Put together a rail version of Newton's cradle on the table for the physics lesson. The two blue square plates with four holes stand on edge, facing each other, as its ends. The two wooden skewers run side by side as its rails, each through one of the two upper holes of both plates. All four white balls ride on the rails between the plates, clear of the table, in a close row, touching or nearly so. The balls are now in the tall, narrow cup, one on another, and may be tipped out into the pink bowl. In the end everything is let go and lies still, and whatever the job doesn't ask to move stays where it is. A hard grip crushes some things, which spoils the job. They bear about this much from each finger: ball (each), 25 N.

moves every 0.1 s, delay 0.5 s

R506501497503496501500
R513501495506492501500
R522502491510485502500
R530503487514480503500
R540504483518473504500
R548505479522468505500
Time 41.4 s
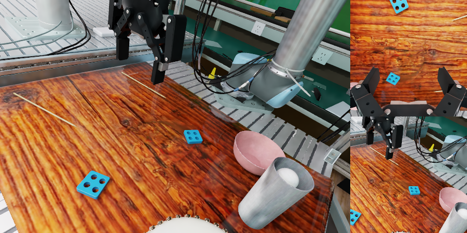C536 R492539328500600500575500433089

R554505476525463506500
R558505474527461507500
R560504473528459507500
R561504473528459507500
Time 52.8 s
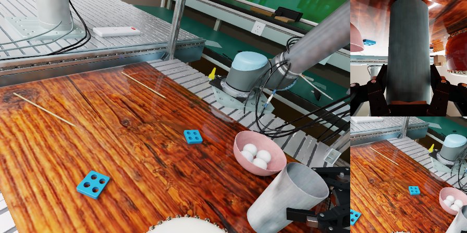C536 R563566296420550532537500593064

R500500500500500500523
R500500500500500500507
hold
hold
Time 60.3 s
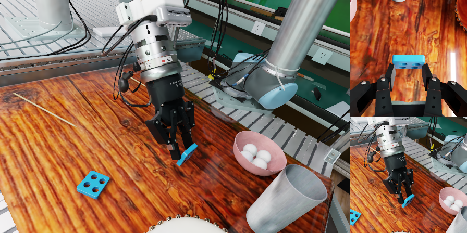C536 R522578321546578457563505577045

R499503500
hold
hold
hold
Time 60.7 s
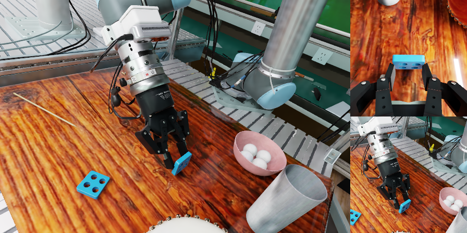C536 R521582319551572453568501574045

hold
hold
hold
R499502500499500501490
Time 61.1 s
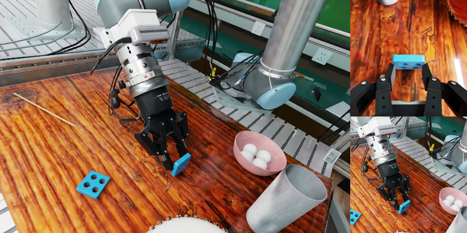C536 R520583319552571452568500573045

R498505501
R498507501
R498507501
R499506500
R500504500
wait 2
R500500500500500501521
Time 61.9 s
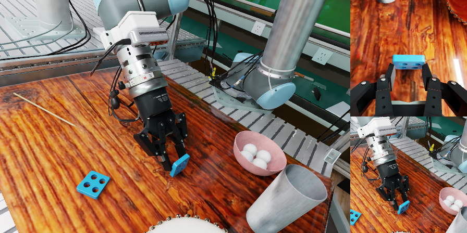C536 R520585319551571451569501573045

R500500500500500501521
R500499500500500501521
R500499500500500501521
R500499500500500501520
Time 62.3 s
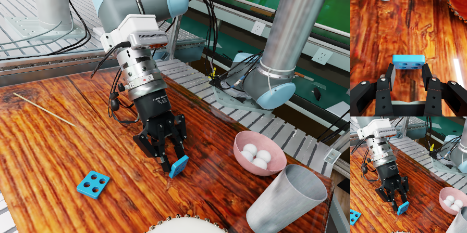C536 R520586319551571451569501573045

hold
hold
hold
hold
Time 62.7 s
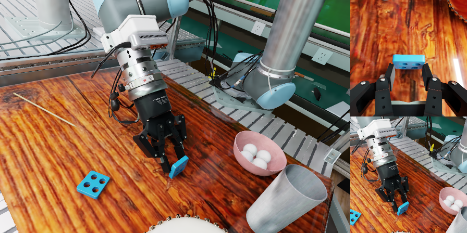C536 R520586319551571451569501573054

R499493502
R497487503
R491469507
R485452511
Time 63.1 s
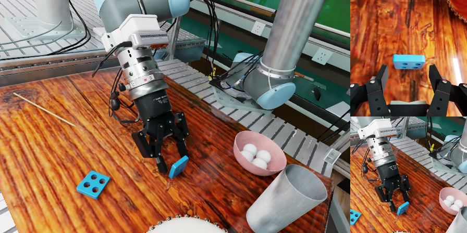C536 R520586319550571451569502573066

R468456501500493499510
R452465491500486499510
R438483479501479499510
R430499469501474499510
R427509464501472499506
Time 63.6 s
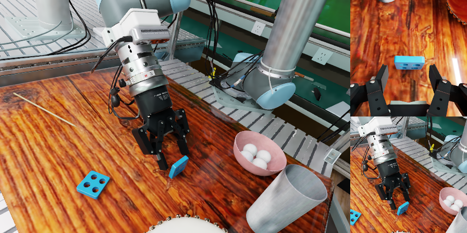C536 R520584319550571451569502573066

R426515462501471499500
R433517465500473499500
R441517468500476499500
R455515475500481499500
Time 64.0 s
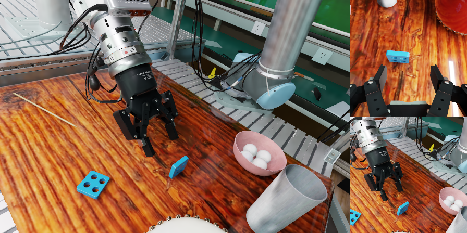C536 R509573318555571456561502579073

R466512481500486499500
R479509488500491499500
R488507493500495499500
R494505497
